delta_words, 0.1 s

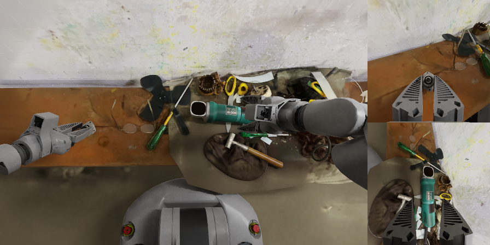R 211 611 258, -27 88 40, 9 -39 92, 92. L -368 710 239, 23 80 56, 93 -1 -37, 37. Base. Camera 758, 1 94 35, 100 -2 0

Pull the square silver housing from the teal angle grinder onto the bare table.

R right 0 tipaway 0 open 1 L down 11 away 1 tipaway 0 close 19
